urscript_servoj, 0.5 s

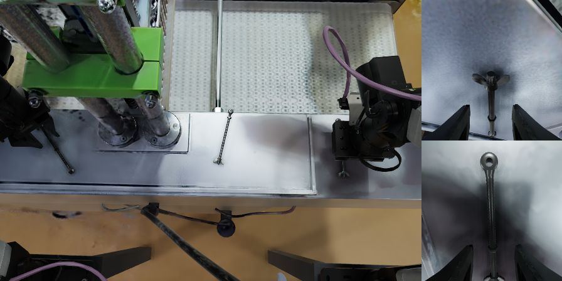R joints 8 96 49 -42 0 8, 258 -269 24, 1 0 -100, 0 -100 0, 34. L joints 13 115 69 -62 9 -25, 267 338 19, -27 -22 -94, 63 -77 0, 34. Camera 89 -4 696, 26 1 -97, 3 -100 0
servoj([0.1366, 1.6805, 0.8476, -0.7302, 0.0007, 0.1384]) # right
rq_move(159) # right
servoj([0.2201, 2.0105, 1.1994, -1.0840, 0.1526, -0.4432]) # left
rq_move(157) # left

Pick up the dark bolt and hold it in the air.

servoj([0.1393, 1.6794, 0.8373, -0.7392, 0.0008, 0.1412]) # right
servoj([0.2216, 2.0182, 1.1897, -1.0666, 0.1550, -0.4442]) # left
rq_move(172) # left
